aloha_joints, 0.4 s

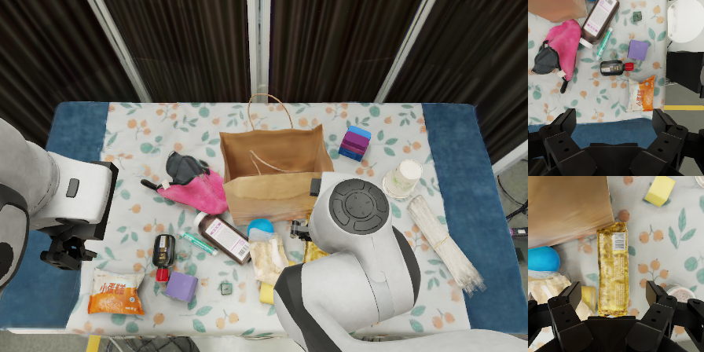R joints 8 -12 12 -160 -2 155 -19, 384 -123 135, 13 -1 -99, -8 -100 0, 72. L joints 0 -41 0 -152 1 114 45, 341 254 316, 5 1 -100, -100 1 -5, 85. Camera 200 -25 860, 40 4 -92, 6 -100 -2
[-0.003, -0.722, 0.001, -2.658, 0.014, 1.983, 0.791, 1.00, 0.143, -0.209, 0.203, -2.796, -0.029, 2.712, -0.334, 0.85]

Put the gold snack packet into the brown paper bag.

[-0.003, -0.722, 0.001, -2.658, 0.014, 1.983, 0.791, 1.00, 0.111, -0.098, 0.220, -2.800, -0.108, 2.828, -0.273, 0.85]
